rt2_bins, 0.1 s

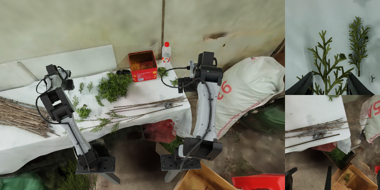R 272 -273 309, 46 1 -89, -1 -100 -2, 98. L 497 457 71, 46 3 -89, 5 -100 -1, 41. Camera -192 -45 938, 57 1 -82, -3 -100 -3

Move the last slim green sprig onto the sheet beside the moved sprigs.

0 128 128 128 128 128 128 0 128 131 119 128 128 127 255
